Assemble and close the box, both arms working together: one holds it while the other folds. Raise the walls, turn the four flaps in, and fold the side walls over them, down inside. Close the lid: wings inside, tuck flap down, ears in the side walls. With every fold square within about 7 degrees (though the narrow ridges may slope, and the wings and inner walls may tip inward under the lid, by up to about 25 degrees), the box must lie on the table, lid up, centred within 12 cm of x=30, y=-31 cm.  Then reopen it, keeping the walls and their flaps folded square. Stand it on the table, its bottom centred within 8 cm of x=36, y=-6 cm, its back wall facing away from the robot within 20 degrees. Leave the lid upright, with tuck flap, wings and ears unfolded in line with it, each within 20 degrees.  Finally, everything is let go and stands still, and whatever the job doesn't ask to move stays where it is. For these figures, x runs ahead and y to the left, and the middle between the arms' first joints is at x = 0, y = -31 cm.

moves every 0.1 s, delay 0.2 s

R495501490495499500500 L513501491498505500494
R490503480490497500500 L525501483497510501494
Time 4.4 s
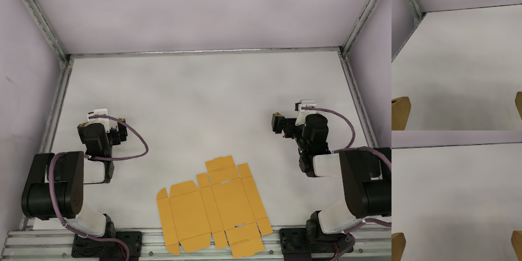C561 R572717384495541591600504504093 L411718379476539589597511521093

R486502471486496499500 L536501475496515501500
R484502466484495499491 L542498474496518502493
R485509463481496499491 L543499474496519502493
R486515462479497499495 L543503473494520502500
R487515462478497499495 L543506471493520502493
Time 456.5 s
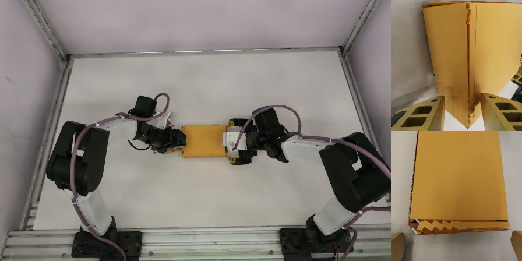C561 R518727363436569534498454589092 L481728359573569502569427499030

R493494505 L497504499
R494493506 L497504499
R494493506 L498504499
R495493507 L498504499
R495493507 L498504499
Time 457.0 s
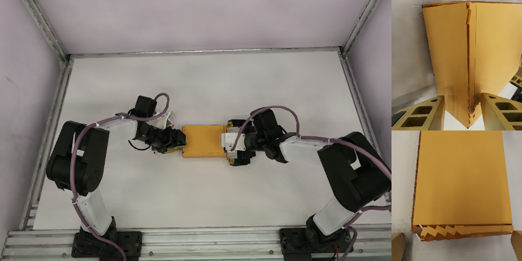C561 R518728363436569534498455589092 L481728359573569502569427499030

R495493507 L497504499
R495493506 L497504499
R496494505 L498504499
R497495503 L498504499
R497495503 L498504499
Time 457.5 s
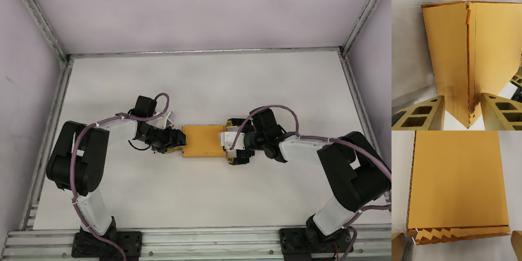C561 R517727363437569535499454589092 L481728359573569502569427499030

R497495503 L497504499
R497496503 L497504499
R497496502 L497504499
R499498501 L497504499
L498504498
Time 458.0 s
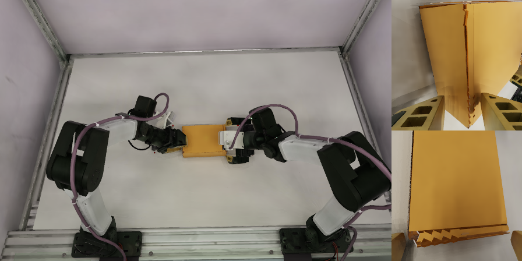C561 R516726364437569536500453589093 L481728360573569502569427499030

L498504499
L498504499
R505500498 L495496499
R510500498 L492490499
R517498497 L490482498
R524495497 L487474497
R524497496499499497500 L488467497500497508500
R518499492497499495500 L491461499502495513500
R512504488495498493500 L503462504504496515495
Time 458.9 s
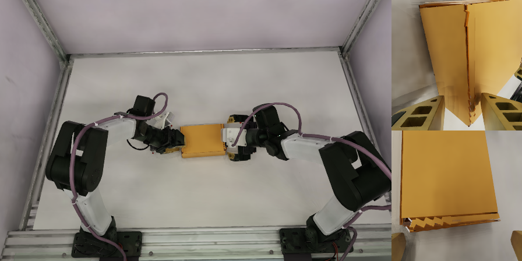C561 R519725367436567538502452588093 L479728359571570501570429502030

R511505488493499492500 L516462510505497514495
R512504491494499491500 L526465512506499513495
R513505491493500490500 L527468513505499513495
R515507491493501489500 L525476511504498513495
R516509491492502488500 L524485510502497513495
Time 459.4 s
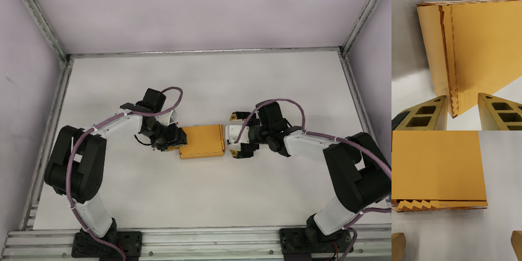C561 R520723368437568537500452588093 L479724358555583501583445505025

R517510491492502487500 L524490506501497513495
R517511490492502487500 L524489507502497512495
R516513488492501489500 L519485508503497507495
R513515486492501490500 L514488507503498502495
R511516485493500491500 L510492506503498499495
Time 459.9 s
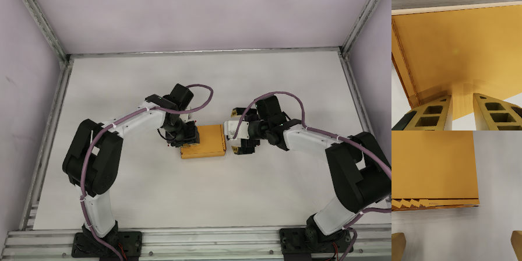C561 R522721370442573537498453588093 L489725360536593501593464505015

R509514486494500492500 L511492506503499498495
R506514487494500493500 L513495506503500497495
R505515487494500493500 L514497505502500497495
R505515488493500494500 L514498504502501496500
R504516489493501494500 L515499504502501496500
